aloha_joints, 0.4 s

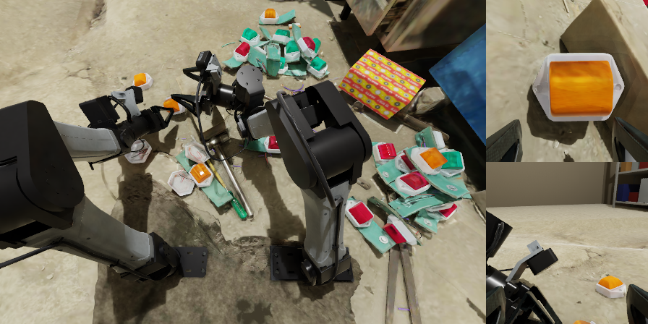R joints 25 128 67 70 -53 7, 426 155 181, 21 97 10, 98 -22 1, 83. L joints 25 109 46 22 42 -6, 431 257 50, 79 -38 -48, -10 -85 51, 62. Camera 62 -2 563, 37 0 -93, 1 -100 1
[0.428, 1.907, 0.804, 0.392, 0.738, -0.096, 0.63, 0.433, 2.228, 1.178, 1.219, -0.918, 0.119, 0.85]

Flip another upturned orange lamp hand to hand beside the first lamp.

[0.365, 1.992, 0.883, 0.447, 0.690, -0.155, 0.64, 0.398, 2.271, 1.230, 1.242, -1.022, 0.170, 0.86]
